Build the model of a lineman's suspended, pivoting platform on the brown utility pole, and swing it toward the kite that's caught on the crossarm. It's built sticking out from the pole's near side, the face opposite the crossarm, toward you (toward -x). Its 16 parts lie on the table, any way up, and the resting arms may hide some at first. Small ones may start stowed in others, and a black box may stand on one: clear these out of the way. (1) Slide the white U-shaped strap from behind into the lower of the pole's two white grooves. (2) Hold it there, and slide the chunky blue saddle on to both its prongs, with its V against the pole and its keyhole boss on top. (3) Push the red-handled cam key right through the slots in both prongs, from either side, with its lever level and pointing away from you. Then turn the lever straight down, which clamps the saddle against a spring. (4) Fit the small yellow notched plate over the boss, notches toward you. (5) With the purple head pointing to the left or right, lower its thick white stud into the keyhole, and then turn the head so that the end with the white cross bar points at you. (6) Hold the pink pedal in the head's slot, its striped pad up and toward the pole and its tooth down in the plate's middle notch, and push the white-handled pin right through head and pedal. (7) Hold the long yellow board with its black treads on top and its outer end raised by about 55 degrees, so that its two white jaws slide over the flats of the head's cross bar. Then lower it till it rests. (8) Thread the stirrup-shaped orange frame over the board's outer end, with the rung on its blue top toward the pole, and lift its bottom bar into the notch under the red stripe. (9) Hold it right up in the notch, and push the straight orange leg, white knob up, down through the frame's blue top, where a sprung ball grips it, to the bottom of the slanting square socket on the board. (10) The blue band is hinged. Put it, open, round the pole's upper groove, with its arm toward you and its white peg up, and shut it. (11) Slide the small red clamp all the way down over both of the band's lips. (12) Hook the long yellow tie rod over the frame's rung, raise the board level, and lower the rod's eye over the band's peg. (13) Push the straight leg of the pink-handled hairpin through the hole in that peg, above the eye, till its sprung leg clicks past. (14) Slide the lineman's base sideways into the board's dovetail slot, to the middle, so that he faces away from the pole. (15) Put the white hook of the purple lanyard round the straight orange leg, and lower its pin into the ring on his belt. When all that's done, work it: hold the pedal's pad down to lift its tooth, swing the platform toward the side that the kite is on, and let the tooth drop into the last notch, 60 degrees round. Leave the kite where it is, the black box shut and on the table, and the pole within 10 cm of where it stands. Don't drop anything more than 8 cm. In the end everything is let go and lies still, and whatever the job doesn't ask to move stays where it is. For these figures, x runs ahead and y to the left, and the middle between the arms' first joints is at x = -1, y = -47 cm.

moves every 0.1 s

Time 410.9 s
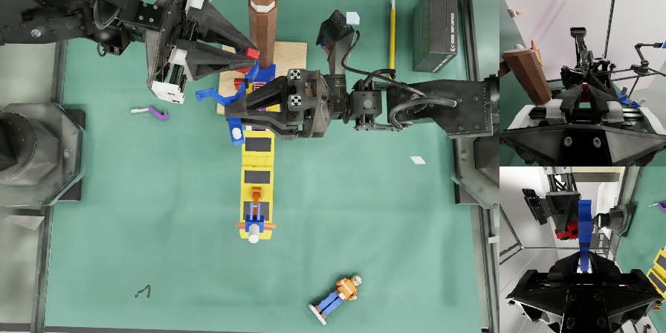C580 R487625291400500499500600500020 L497616305597502477477503403009

R500501502 L503501499
L501502500
hold
hold
hold
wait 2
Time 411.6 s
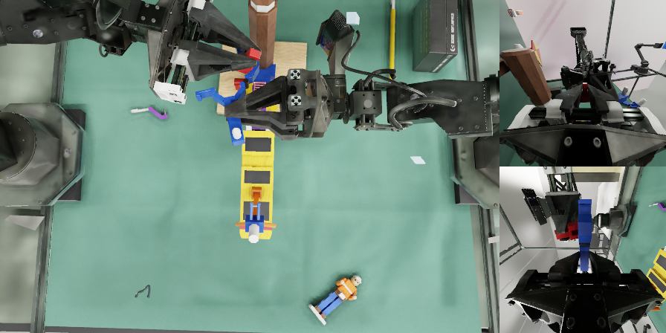C580 R487625291400500499500600500020 L497616305597502477477502403009

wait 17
L498500500
L496499500
L495496499
L495491499
L495489500
L495488501
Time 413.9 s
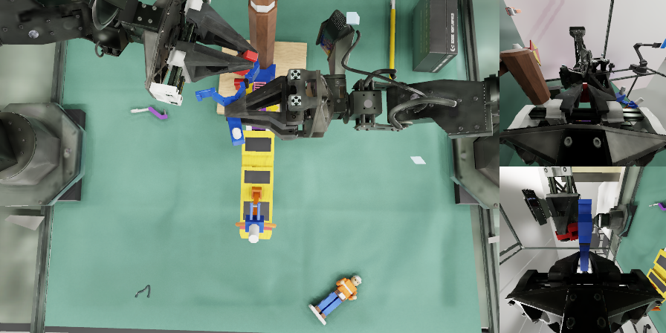C580 R487625291400500499500600500020 L496615304597503476476502403009

L495487502501500499500
L495486503502500498500
L493485503504501498500
L491485503505502498500
L486489503507503499500
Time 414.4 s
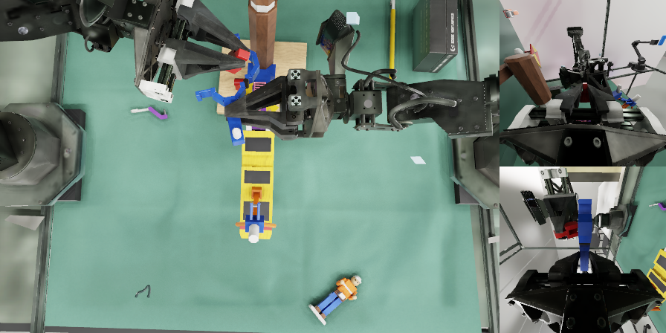C580 R487625291400500499500600500020 L493614304596505473473506404009

L483493504508504500500
L481503506508505503500
L480515507507506506500
R507500504499505501490 L479526508505507509500
R515499508499509501490 L479533509502507511500
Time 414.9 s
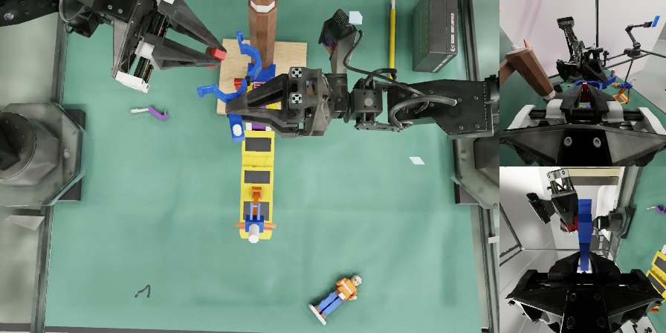C580 R488626293400500503500600500020 L486619307593515466464514408009

R513499504499507501490 L486524507500504508500
R515497503498507501490 L489520510498504507500
R518499506498509501490 L489519514497504508500
R519498511498510501490 L493510527496503506500
R518499514498510501490 L499497538495502502500
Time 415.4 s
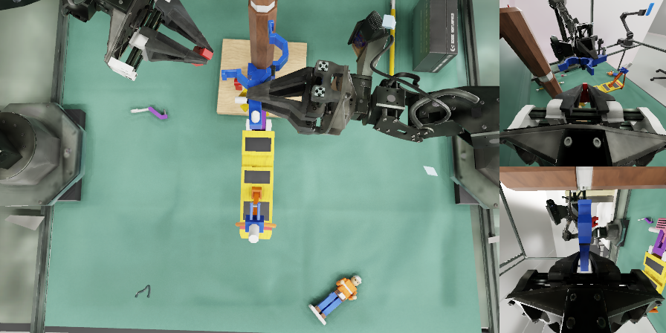C580 R495625297402499518499600499020 L481628313588524459456506410009

R512500510499507500490 L502492530497501500500
R507500509499504500490 L505489531496501498500
R505501511500502500490 L507487534495501497500
R504502512 L506487533494501497500
R503501515500502500490 L507486537493501497500
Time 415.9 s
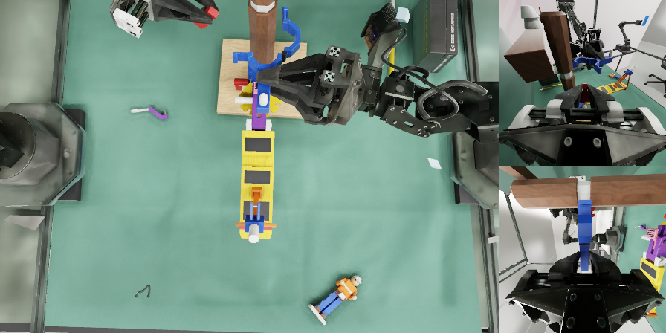C580 R497625303403498524498600498020 L483625326587520454453500411009

R502501516 L510486538491502496500
R501501512500501499490 L509487534492501496500
R501501513 L507489533492501496500
R500501512 L507490530493501496500
R500499510 L505491524495500496500
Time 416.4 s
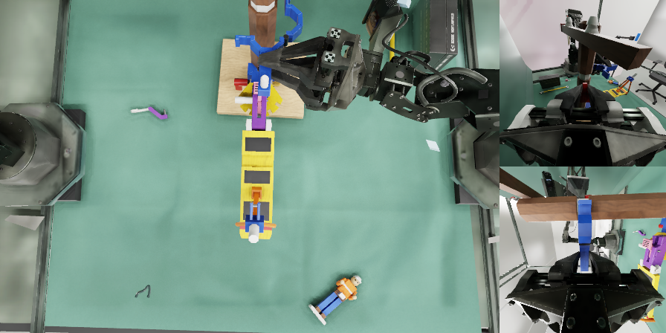C580 R498625309403499525499600497020 L487624339586511450450490414009

R499500511501501500490 L501492515498499497500
R499499512 L500491507
R498500513 L500492503
R497499513 L500492503
R497499508 L499492503
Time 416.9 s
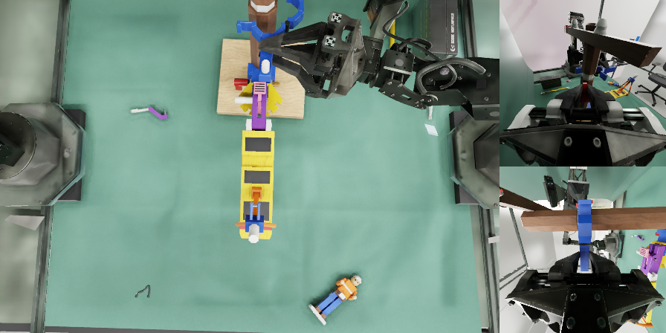C580 R498626314403499526498600498020 L488623341586509450450490414009

R496499507 L499492503
R495498507 L499493503
R496499506 L499495502
R496499506 L499496500
R496498507 L499498500
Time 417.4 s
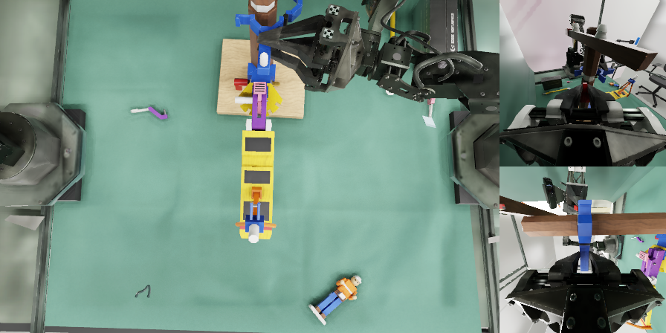C580 R498626316403499526499600498020 L488622342586508450451490413009

R496498507 L499497499
R496499507 L500497499
R496498505 L500497499
R496498502
R497498501
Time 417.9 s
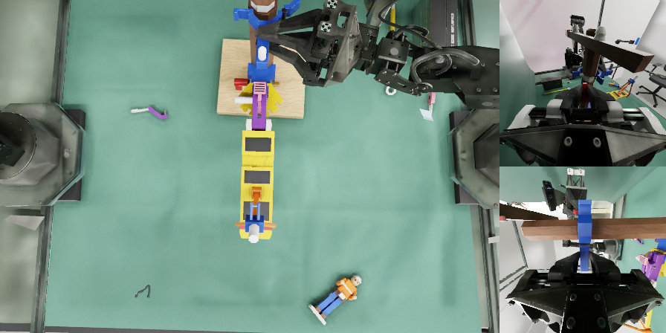C580 R497626318403499526499600498020 L488621342586508450451490413009

R497498501
R497498501
R498498501
R498499500
hold
hold
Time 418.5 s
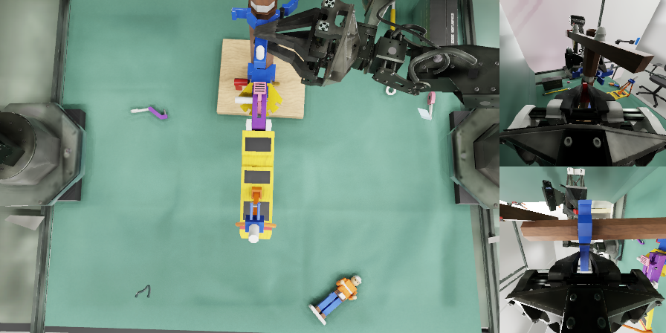C580 R497625318403499526498600498020 L488621342586508450451491413009

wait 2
R501499501
R501499503
R500499504
R501499504500499500490
R500499503
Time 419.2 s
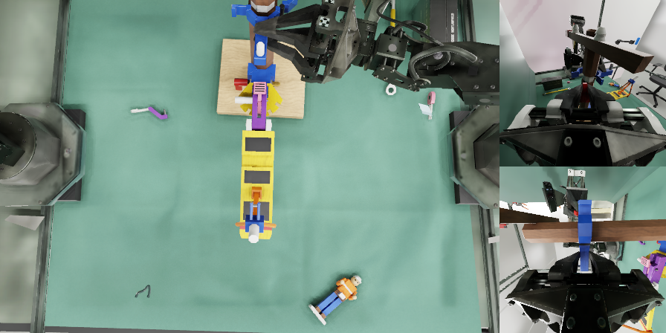C580 R497625319403499525498600498020 L488621342586508450451490413009

R500501503
R500500503
R500501503
R500500504
R500500504
